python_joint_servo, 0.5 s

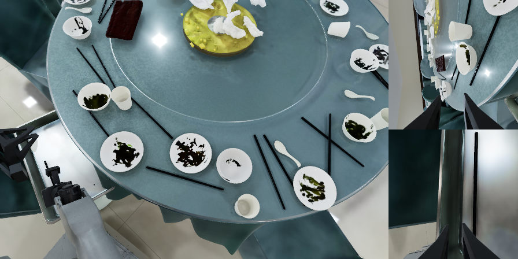R joints -22 -11 78 85 -55 -47 5, 227 292 -204, -27 67 -69, 76 -28 -58, 15. L joints -37 30 5 -151 -68 25 40, 378 259 165, 93 0 -36, -36 -6 -93, 26. Camera 421 -213 737, 36 19 -91, 57 -82 5
right.servo_j([-0.375, -0.199, 1.369, 1.477, -0.960, -0.814, 0.088])
right.gripper.move(0.015)
left.servo_j([-0.651, 0.515, 0.086, -2.634, -1.186, 0.438, 0.703])
left.gripper.move(0.026)

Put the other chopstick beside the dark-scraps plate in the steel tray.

right.servo_j([-0.562, -0.447, 1.459, 1.773, -0.925, -0.726, 0.286])
right.gripper.move(0.017)
left.gripper.move(0.027)
